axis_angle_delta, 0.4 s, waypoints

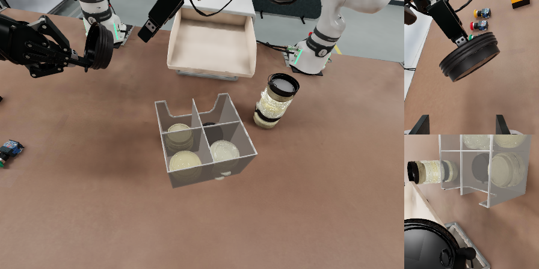R 580 -262 295, -44 70 -57, 23 -53 -82, 1. L 544 -124 357, 33 -62 -71, -93 -11 -34, 68. Camera 932 5 567, -59 2 -81, -9 99 9

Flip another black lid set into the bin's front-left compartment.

right position: 0.4 1.4 3.1; rotation: 0.96 -0.13 0.24 6.5; gripper: 0.0
left position: -2.1 -1.9 5.9; rotation: 0.23 -0.77 -0.60 50.0; gripper: 6.7
